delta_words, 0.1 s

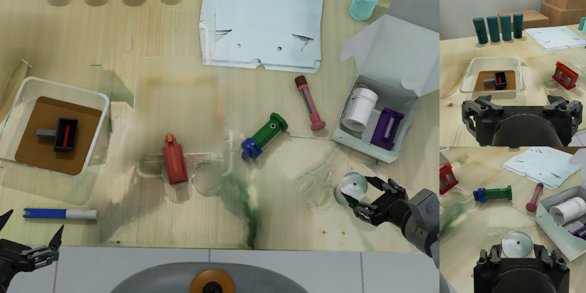R 286 1176 308, -42 71 56, 80 0 60, 57. L -343 1076 223, 23 56 79, 96 1 -28, 102. Camera 1251, 0 95 32, 100 0 0

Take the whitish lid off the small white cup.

R right 3 up 30 near 1 tipaway 0 close 40 L right 24 down 8 away 16 tipnear 3 ccw 3 close 11
